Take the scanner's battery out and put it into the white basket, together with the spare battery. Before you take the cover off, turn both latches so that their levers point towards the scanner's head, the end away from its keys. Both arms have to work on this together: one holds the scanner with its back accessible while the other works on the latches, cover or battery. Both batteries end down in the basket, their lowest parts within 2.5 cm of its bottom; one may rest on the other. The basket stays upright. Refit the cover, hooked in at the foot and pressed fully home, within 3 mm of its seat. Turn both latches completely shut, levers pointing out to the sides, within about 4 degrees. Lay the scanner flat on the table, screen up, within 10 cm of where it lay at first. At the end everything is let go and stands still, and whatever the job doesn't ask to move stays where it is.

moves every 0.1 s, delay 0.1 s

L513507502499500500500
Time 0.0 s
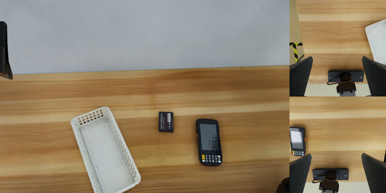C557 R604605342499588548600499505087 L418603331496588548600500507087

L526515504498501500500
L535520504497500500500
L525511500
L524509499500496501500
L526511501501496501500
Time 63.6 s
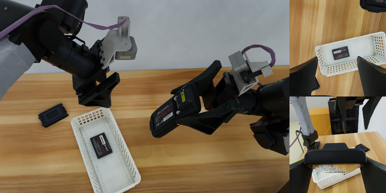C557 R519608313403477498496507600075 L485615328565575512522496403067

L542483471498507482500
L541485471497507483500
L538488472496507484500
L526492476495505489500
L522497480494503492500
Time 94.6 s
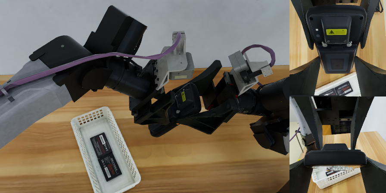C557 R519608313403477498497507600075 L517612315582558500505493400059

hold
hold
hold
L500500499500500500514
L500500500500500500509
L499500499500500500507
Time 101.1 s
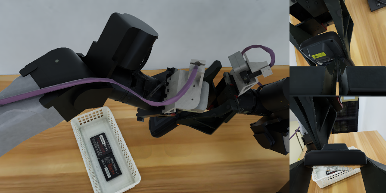C557 R520609313403478498497507600075 L522604309585552502482532407000

R499498501 L500506496524517502500
R500498501 L500506497525517502500
R500498501 L500507497524517502500
L500507497524517502500
L500507497524517502500
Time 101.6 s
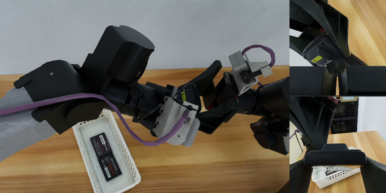C557 R520608314403477499497507600075 L522605308585552502466558426000

L500508497524517502500
L500508497524517502500
L499509497523517503500
L499509498523517503500
L499509498524517503500
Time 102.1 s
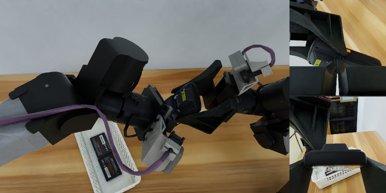C557 R520608314403477500498508600075 L521606307586552501455576454000

L499509499524517502500
L500508499517512502500
L500508499509508502500
L501507499504505502500
L501507499501503502500
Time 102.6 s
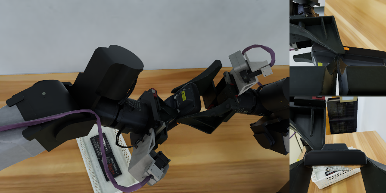C557 R520608314403477500498508600075 L520607307586552501450584479000

L501507499500503502500
L501507499500503502500
L501507500
L501507499
L501507499
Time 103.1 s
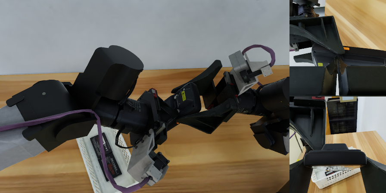C557 R520608314403477500498508600075 L520607307585552501449584480000

L501507499
L501507499
L501507499
L501507499
L497506500500503502500
L493504500502504502500
L487500499501503501500
L482496497500503501500
L481493498
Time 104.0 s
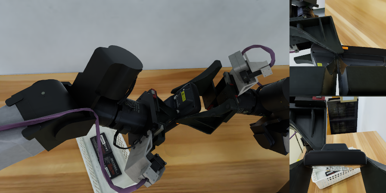C557 R519608314403477499497507600075 L520607306585553499448584484000

R501500502 L482491499
R501500502 L487490500
R502503502 L492486500501501497500
R501504502 L493485499501501497500
R501504501 L493485499502500497500
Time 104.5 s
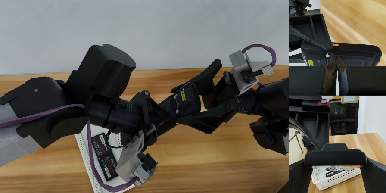C557 R519607313403476498497507600075 L516609306583556498445582482000

R500504500 L494485499502500497500
R500504500 L494485500502500497500
R500503500 L495485500502500497500
R500503500 L497486500502501497500
R500503500 L499490499501501497500
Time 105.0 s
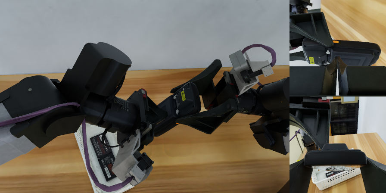C557 R519607313403476498497507600075 L515607306584555498446582482000

R501503500 L500495499
R501503500
R500503500
R500502500
R501503500
R501502500
R500502500
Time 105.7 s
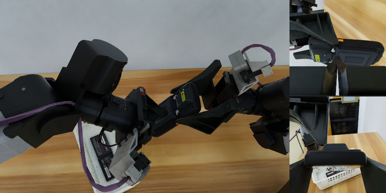C557 R519607313403477498496507600075 L515605306585553498447583483000

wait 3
L500500501485490500500
L500500501469480500500
L500501501456472500500
L500508500448468501500
L499511499444467502500
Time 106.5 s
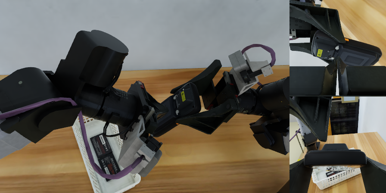C557 R519607313403477498496507600075 L515602307586551499454576454000

L499510498443466502500
L499508498443466501500
L500507496443466501500
L501503507452471501500
L503499517462477501500
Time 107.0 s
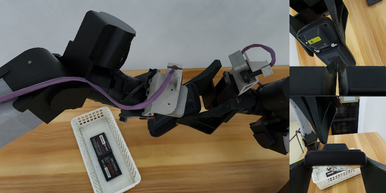C557 R519608313403477498496507600075 L515603308585552501484527405000

L503500516476485501500
L503500514482490500500
L503499512485492501500
L503498514487493501500
L503501512488494501500
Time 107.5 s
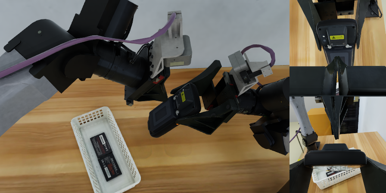C557 R519608313403477498496507600075 L515600316585553503504499400000

L503503508491496501500
L505506504493497501500
L507508502495498501500
L508509503495499501500
L510511503496499502500
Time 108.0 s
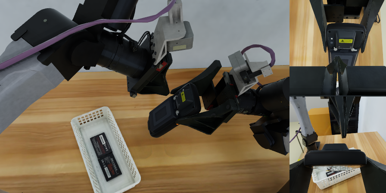C557 R519608313403477498496507600075 L516600319585553503509491401000

L511511503496499502500
L508508502
L506506501
L505505500
L505505500
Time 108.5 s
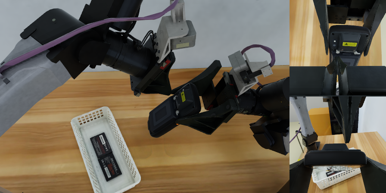C557 R519608313403477498496507600075 L518601320585553503511488401000

L505506500
L505506500
L503505501
L501504502
L500502502
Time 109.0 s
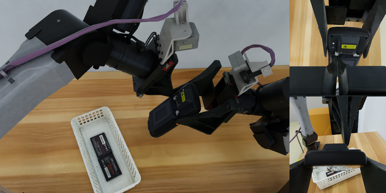C557 R519608313403477498496507600075 L519602320584554502511487401000

hold
hold
hold
L502503500
L504505500501501499500
